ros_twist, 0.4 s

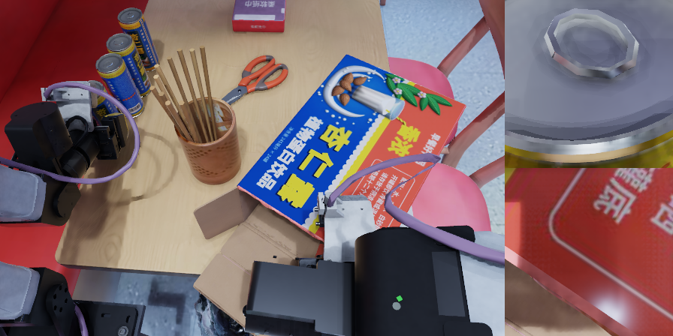R 81 -69 117, 42 1 -91, 7 -100 2, 0. L 348 344 74, 91 9 -40, 8 -100 -4, 50. Camera -39 6 581, 50 8 -86, 8 -100 -5

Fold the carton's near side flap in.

right_twist: {linear: {x: -0.001, y: 0.001, z: 0.000}, angular: {x: -0.01, y: -0.01, z: -0.01}}
right_gripper: {position: 0.000}
left_twist: {linear: {x: -0.001, y: 0.003, z: 0.000}, angular: {x: 0.00, y: 0.02, z: 0.00}}
left_gripper: {position: 0.034}
